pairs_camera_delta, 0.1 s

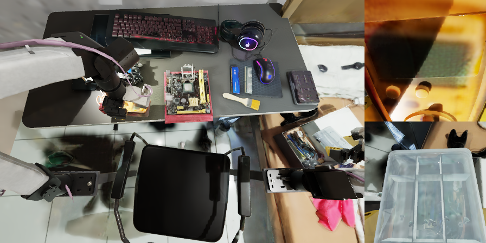R 680 99 638, -31 -27 91, 90 -40 18, 92. L -205 -62 526, -4 33 94, -9 94 -33, 74. Camera 547, 1 -29 -96

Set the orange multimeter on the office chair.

R: position x=+13 y=+9 z=+19 rotation rx=-0.1 ry=+0.7 rz=+1.8 grip=-40 | L: position x=+11 y=-9 z=+4 rotation rx=+1.4 ry=+3.0 rz=+4.8 grip=-41
